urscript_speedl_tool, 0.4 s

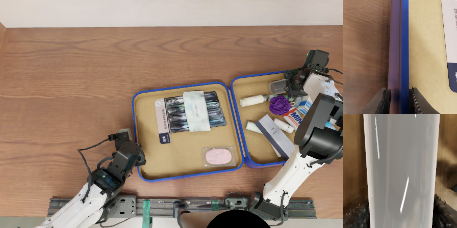R 460 877 439, 18 90 40, 21 36 -91, 49. L -142 870 189, 16 75 64, 94 -32 13, 15. Camera 914, -2 94 34, 100 2 0

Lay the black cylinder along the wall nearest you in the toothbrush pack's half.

speedl(in_tool([0.001, -0.001, -0.001, -0.02, 0.01, 0.00]), a=5) # right
rq_move(147) # right
speedl(in_tool([0.000, 0.000, 0.000, 0.00, 0.00, 0.00]), a=5) # left
rq_move(235) # left
